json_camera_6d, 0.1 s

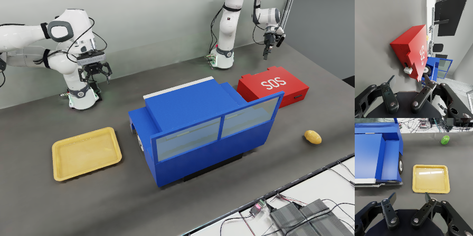R -380 -155 1196, 15 88 45, -91 30 -29, 84. L 631 -436 1728, -22 93 -29, 0 -30 -96, 85. Camera 1077, 0 -70 -71
{"right": {"position": [-0.380, -0.155, 1.196], "rotation": [0.387, 0.368, -0.845, -0.910, 0.300, -0.286], "gripper": 0.084}, "left": {"position": [0.631, -0.436, 1.728], "rotation": [0.975, 0.212, -0.064, 0.002, -0.296, -0.955], "gripper": 0.085}}

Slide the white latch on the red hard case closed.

{"done": true}
